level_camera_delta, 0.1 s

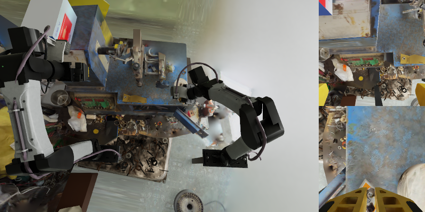R 117 832 328, -46 88 13, 1 -14 99, 7. L -322 558 324, 5 88 47, 100 -2 -6, 94. Camera 1132, 1 95 32, 100 -1 0

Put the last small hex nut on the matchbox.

R501509498497500499496 L500500500500500500500
